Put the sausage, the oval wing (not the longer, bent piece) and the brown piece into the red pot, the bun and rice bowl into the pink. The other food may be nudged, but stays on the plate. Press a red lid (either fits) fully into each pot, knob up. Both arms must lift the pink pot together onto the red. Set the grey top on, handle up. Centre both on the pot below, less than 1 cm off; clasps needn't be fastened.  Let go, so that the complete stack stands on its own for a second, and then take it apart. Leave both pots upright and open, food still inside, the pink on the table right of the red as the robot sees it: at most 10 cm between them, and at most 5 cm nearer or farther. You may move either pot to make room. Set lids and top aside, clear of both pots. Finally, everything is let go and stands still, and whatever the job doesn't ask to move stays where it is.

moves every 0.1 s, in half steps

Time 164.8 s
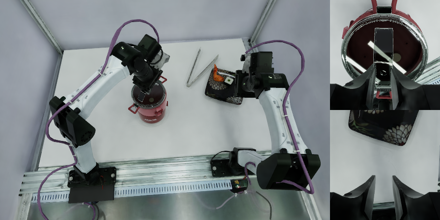C562 R572673359501583556600501496030 L479669362521594529580501440024

L508474507509504489490
L506476504507504490490
L506476504507504490490
L506476504507504490490
L506476504507504490490
L506476504507504490490
L506476504507504490490
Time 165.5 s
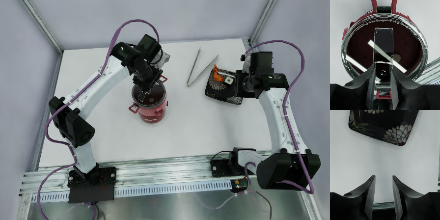C562 R572673359501583556600501496030 L479668362522593530580500440024

L504476504507502490490
L502480502505502492490
L500488502
hold
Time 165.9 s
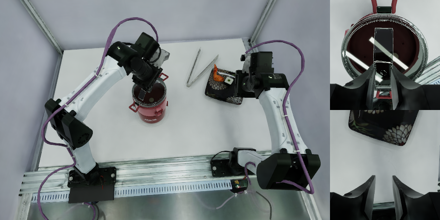C562 R572673359501583556600501496030 L480665362526591531579499439024

L500502504
L498502504
L498502504
L498502504
L498502504
L498502504
L498502504
L498502504
L498502504
L498502504
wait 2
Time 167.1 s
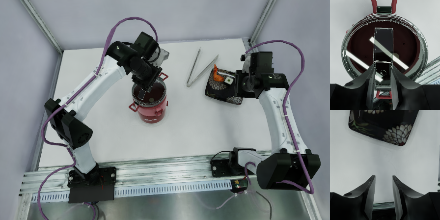C562 R572673359501583556600501496030 L480665363526591532579499439024

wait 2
L500504500
L500506498
L500510498
L500514498
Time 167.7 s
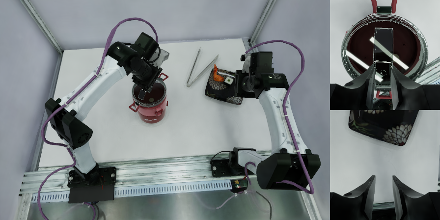C562 R572673359501583556600501496030 L480666363526591531579499439024

L500514498
L500512498
L500510498
L500508498
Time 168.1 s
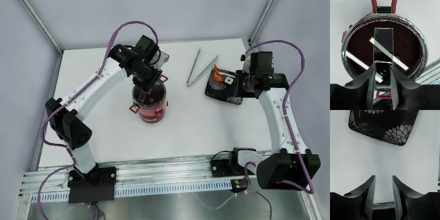C562 R572673359501583556600501496030 L480669363526592531579499439024

L502510498
L502516500
L502520500
L500500500500500500490
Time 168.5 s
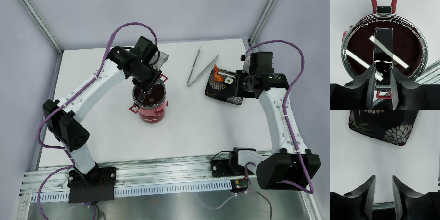C562 R572673359501583556600501496030 L479669363527591533579499439024

hold
hold
hold
L500500500500500500532
L500500500500500500532
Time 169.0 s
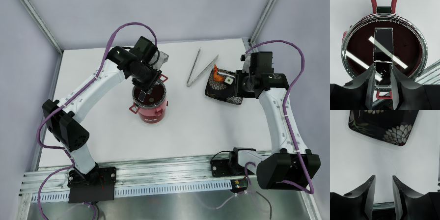C562 R572673359501583556600501496030 L479669363527591533579499439039

L500500500500500500530
hold
hold
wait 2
L500480500
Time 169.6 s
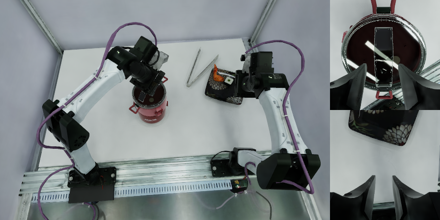C562 R572673359501583556600501496030 L480669363527590533579499439055

L500458500
L500440500
L496446496494500504500
L491484489487500509500
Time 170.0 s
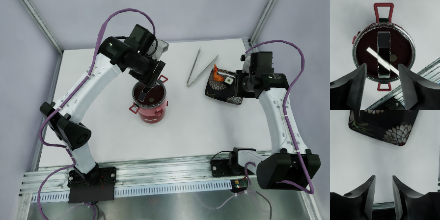C562 R572673359501583556600501496030 L481656365532587539579499438055

L487514485485500513500
L485530481483500513500
L491528487487500511500
L495524492490500507500
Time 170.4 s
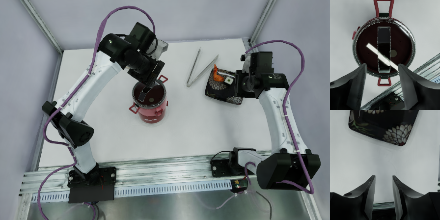C562 R572673359501583556600501496030 L480656363529589536579499439055

L496522496491500507500
L498520496494500506500
L496520496494500506500
L498520496494500506500
L498520496494500506500
L498520496494500506500
L498520496494500506500
L496520496494500506500
L498520496494500506500
L498520496494500506500
L498518498494500506500
L498516496494500506500
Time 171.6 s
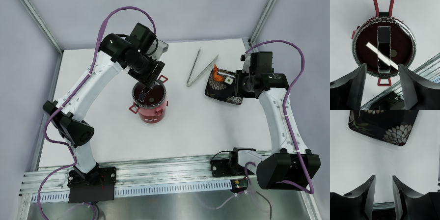C562 R572673359501583556600501496030 L480657363529589535579498439055

L496516496494500506500
L498512496
L498508498
L498508498
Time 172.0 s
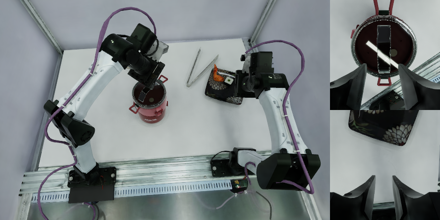C562 R572673359501583556600501496030 L480657363528590533579498439055

L498508498
L500506498
L500506498
L498506498
L498506498
L498506498
L498518498
L498528498
L498538498
L502534502
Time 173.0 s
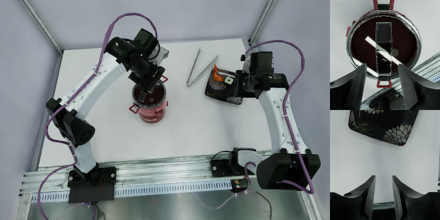C562 R572673359501583556600501496030 L479664362524593529579498439055

L506520506508500495500
L506508506510500493500
L506500506513500491500
L506498506513500491500
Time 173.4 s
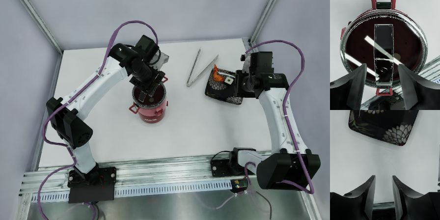C562 R572673359501583556600501496030 L479670362524593529579498439055

L506500506510500493500
L506502506508500495500
L506500506508500495500
L506500506506500496500
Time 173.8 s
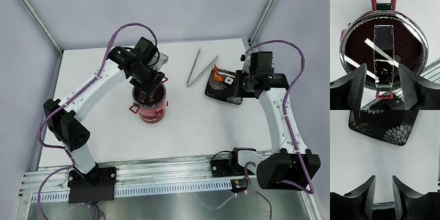C562 R572673359501583556600501496030 L479670362526592531579498439055

L506500504504500496460
L504500504504500498460
L504500502502500498460
L504500502502500498477
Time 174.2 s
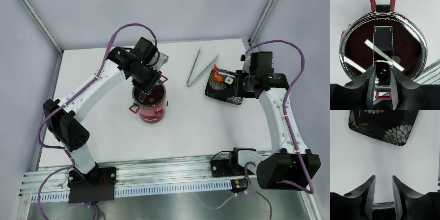C562 R572673359501583556600501496030 L479670362526591531579498439024

L502500502502500498477
L504500502502500498477
L504476502
L502452502
L504454502
L502468502
